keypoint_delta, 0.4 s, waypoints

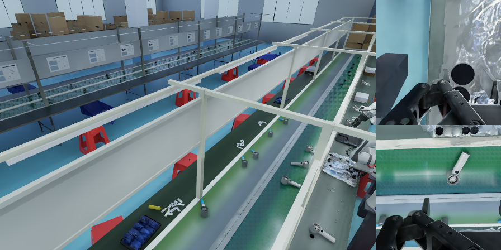R 1542 1057 1830, -36 89 27, -64 -2 -77, 88. L 1535 1439 1563, -5 100 1, -81 -4 58, 46. Camera 1449, 0 49 87, 100 0 0

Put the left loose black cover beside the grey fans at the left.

L499500501522501484478499515
